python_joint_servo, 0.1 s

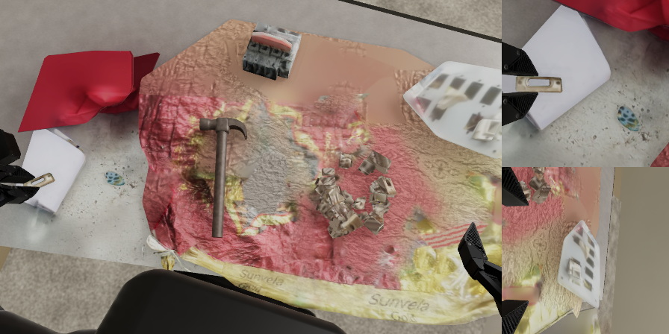R joints 20 -8 -30 -152 10 67 53, 380 -342 186, 80 20 -57, 25 -97 1, 103. L joints -92 133 -123 -135 20 37 -35, 153 480 48, 23 -9 -97, -66 -75 -8, 20. Camera 150 -1 859, 24 10 -97, 37 -93 0
right.servo_j([0.355, -0.137, -0.519, -2.656, 0.177, 1.176, 0.919])
right.gripper.move(0.103)
left.servo_j([-1.606, 2.325, -2.143, -2.358, 0.349, 0.645, -0.614])
left.gripper.move(0.020)

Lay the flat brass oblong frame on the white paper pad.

left.servo_j([-1.615, 2.309, -2.170, -2.337, 0.345, 0.634, -0.596])
left.gripper.move(0.000)
